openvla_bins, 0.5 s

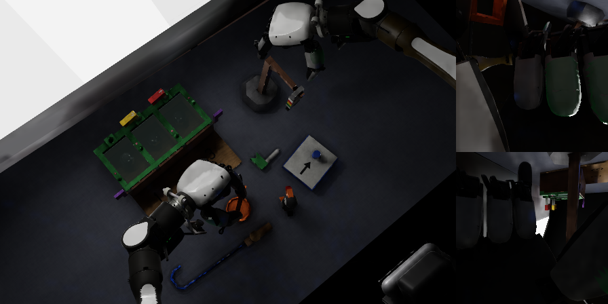R 129 -197 1231, -24 74 63, 89 43 -16, 95, tips 25 134 70, 27 12 78, 19 75 5, 35 73 -7, 50 72 -24. L 25 109 1155, 92 29 28, 23 -95 21, 25, tips 39 -103 65, 38 -52 68, 19 -76 8, 34 -74 -5, 46 -74 -24. Camera 1218, 0 -22 -97

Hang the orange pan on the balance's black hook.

128 128 128 128 128 128 255 128 128 128 128 128 128 128 128 128 128 128 128 128 128 128 128 128 128 129 129 129 0 128 128 128 128 128 128 128 128 128 128 128 128 128 128 128
